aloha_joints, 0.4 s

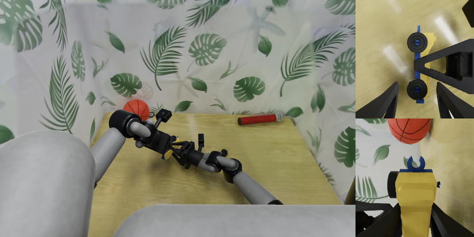R joints 9 18 -26 -92 86 32 -12, 471 79 79, 51 85 -14, -7 -12 -99, 31. L joints 3 35 -15 -131 42 77 6, 453 105 124, 35 -35 -87, -51 -85 14, 46. Torso joints 686. Base. Camera 63 59 666, 70 -1 -72, 0 -100 1
[0.049, 0.618, -0.266, -2.284, 0.735, 1.341, 0.097, 0.51, 0.149, 0.312, -0.455, -1.600, 1.509, 0.559, -0.209, 0.34, 0.686, 0.000, 0.000, 0.000]

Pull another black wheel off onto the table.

[0.050, 0.625, -0.280, -2.266, 0.721, 1.317, 0.086, 0.52, 0.149, 0.312, -0.455, -1.600, 1.509, 0.560, -0.209, 0.10, 0.686, 0.000, 0.000, 0.000]
